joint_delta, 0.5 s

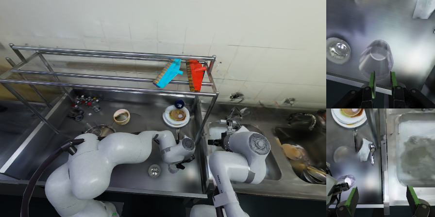R joints -2 -63 -7 -160 -3 125 -6, 348 -351 398, 48 1 -88, 1 -100 0, 87. L joints -24 14 -33 -126 20 136 -86, 318 -144 138, 10 6 -99, 28 -96 -3, 30. Camera -40 -49 1096, 67 3 -74, 6 -100 2

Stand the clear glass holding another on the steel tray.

R500500500500500500500501 L489524507522505497483499
